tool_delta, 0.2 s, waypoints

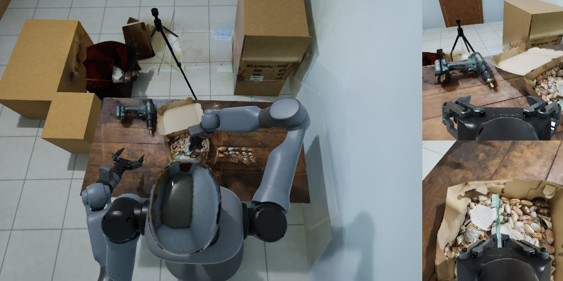R -115 1161 367, -40 90 -19, -42 0 91, 7. L -376 1055 330, 22 58 79, 96 3 -29, 103. Camera 1211, 0 94 34, 100 0 0

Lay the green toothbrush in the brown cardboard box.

R500500500500500500493 L500500500500500500496
